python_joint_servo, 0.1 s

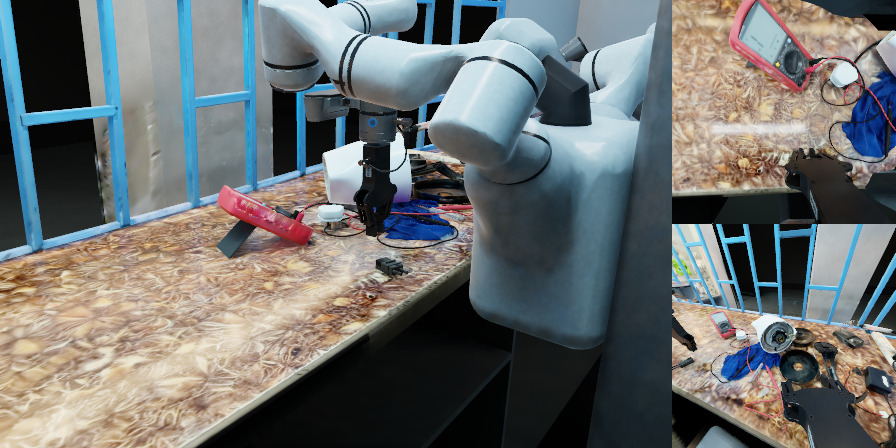R joints -26 79 -20 -103 -72 -103 143, 237 -424 143, 75 29 -59, 37 -93 1, 62. L joints -95 -83 122 87 82 103 -267, 266 31 59, 0 0 -100, 1 -100 0, 16. Camera -244 780 372, 59 -74 -32, -78 -62 0
right.servo_j([-0.455, 1.387, -0.346, -1.792, -1.258, -1.792, 2.488])
right.gripper.move(0.062)
left.servo_j([-1.661, -1.451, 2.132, 1.522, 1.435, 1.802, -4.663])
left.gripper.move(0.016)

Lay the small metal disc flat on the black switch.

left.servo_j([-1.648, -1.452, 2.105, 1.599, 1.426, 1.813, -4.730])
left.gripper.move(0.013)
